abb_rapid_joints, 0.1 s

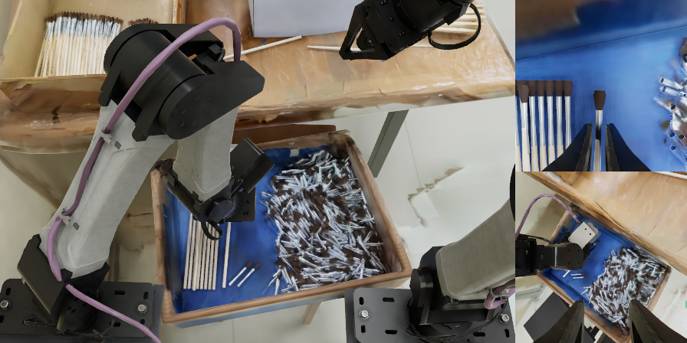R joints 5 87 78 -71 -30 -33, 291 -121 408, 11 51 -85, 67 -67 -31, 30. L joints -45 135 33 30 -12 -42, 230 49 47, 37 -7 -93, -2 -100 7, 8. Camera -130 -11 906, 44 1 -90, 3 -100 0
T_ROB_R: MoveAbsJ [4.6,87.5,78.3,-70.6,-30.2,-33.5], vmax, fine, tool0;
T_ROB_R: g_MoveTo 29.9;
T_ROB_L: MoveAbsJ [-44.9,135.3,33.3,30.4,-12.2,-42.5], vmax, fine, tool0;
T_ROB_L: g_MoveTo 8.4;

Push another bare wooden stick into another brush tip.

T_ROB_R: MoveAbsJ [4.5,87.6,78.0,-70.9,-30.2,-33.5], vmax, fine, tool0;
T_ROB_L: MoveAbsJ [-44.8,138.6,33.1,31.9,-16.2,-42.8], vmax, fine, tool0;
T_ROB_L: g_MoveTo 0.0;
